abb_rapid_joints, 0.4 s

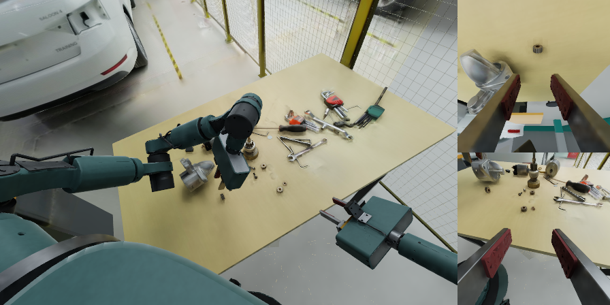R joints 158 -59 -3 112 18 -30 -141, 505 -54 90, 35 77 -54, 91 -41 0, 44. L joints -142 -89 151 -101 -52 137 -39, 450 261 112, -31 30 -90, -68 -73 0, 34. Base. Head 29 56. Camera 249 29 650, 46 38 -80, 45 -88 -16
T_ROB_R: MoveAbsJ [158.5,-59.1,-2.8,111.6,17.7,-30.1,-140.6], vmax, fine, tool0;
T_ROB_R: g_MoveTo 44.4;
T_ROB_L: MoveAbsJ [-142.5,-89.5,150.5,-101.5,-51.9,137.4,-39.4], vmax, fine, tool0;
T_ROB_L: g_MoveTo 33.7;
Set_base [0.0,0.0,0.0];
Set_head [28.6,55.8];

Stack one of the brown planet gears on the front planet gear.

T_ROB_R: g_MoveTo 44.5;
T_ROB_L: MoveAbsJ [-141.3,-90.1,150.0,-100.5,-49.2,137.4,-37.2], vmax, fine, tool0;
T_ROB_L: g_MoveTo 33.0;
